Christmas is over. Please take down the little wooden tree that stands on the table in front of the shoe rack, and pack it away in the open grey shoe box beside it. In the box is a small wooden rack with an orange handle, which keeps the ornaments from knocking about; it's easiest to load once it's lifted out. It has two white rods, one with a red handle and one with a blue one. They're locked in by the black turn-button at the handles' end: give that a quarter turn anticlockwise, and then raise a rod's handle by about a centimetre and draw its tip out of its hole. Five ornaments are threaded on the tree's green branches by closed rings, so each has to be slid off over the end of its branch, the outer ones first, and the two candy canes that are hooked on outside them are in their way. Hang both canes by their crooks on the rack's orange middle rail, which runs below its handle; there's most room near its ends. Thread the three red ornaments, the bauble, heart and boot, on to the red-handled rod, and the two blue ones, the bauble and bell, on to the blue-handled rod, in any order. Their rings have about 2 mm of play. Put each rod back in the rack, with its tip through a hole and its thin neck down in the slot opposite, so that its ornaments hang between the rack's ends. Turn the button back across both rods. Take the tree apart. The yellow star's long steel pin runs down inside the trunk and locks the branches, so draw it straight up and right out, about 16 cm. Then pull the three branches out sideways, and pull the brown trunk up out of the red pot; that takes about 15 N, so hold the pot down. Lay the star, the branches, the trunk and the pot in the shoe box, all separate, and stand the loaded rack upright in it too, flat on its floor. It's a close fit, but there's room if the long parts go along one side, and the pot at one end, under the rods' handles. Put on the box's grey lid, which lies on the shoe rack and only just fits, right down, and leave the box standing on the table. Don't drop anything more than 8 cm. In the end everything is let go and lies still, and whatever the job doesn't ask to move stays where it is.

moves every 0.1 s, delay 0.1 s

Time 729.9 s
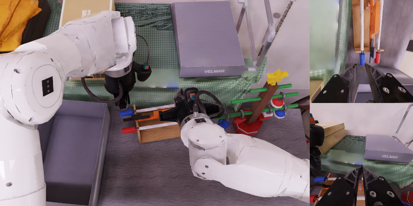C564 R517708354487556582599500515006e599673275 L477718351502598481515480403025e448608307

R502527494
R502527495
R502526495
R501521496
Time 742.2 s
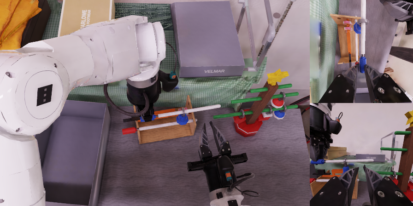C564 R536708331484500599599501516020e612667251 L490706336503598479515479403016e450597300

R538509508 L481499498
R526505506 L488499499
R526505507 L488499499501499500490
R531506508 L485499498
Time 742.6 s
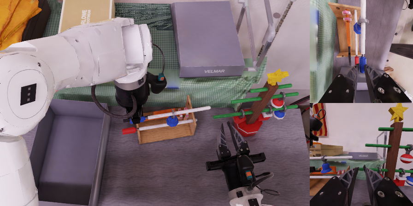C564 R547710333484501599599501516020e616659247 L485706335503598479515479403016e446595298

R540507510 L481499498
R526504507 L488499500
R526504507 L488500499
R531506508 L484500498
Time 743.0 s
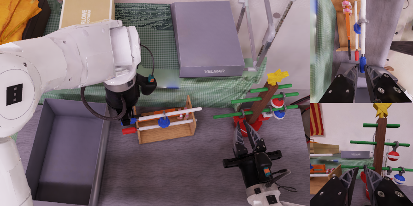C564 R558713335484501599599501516020e617654245 L479706335503598480516479403016e443594297

R540508510 L480499497
R526504507 L488499499
R526504507 L489499499
R531505508 L485500498
